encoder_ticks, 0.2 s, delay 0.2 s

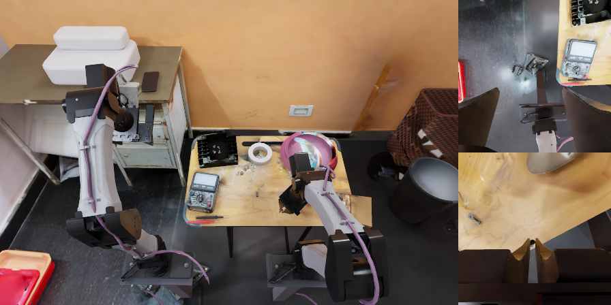R joints 6 65 36 -49 -1 53, 180 -178 50, 22 4 -98, -71 -68 -19, 7. L joints 10 85 111 -88 6 11, 273 269 312, 48 -1 -88, -3 -100 -1, 87. Camera -178 -24 905, 57 4 -82, 2 -100 -3
2120,2788,2461,1495,2037,2652,7,2163,3016,3312,1049,2113,2170,87

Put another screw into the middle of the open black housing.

2304,3035,2697,1550,2054,2680,0,2163,3016,3312,1049,2113,2170,87
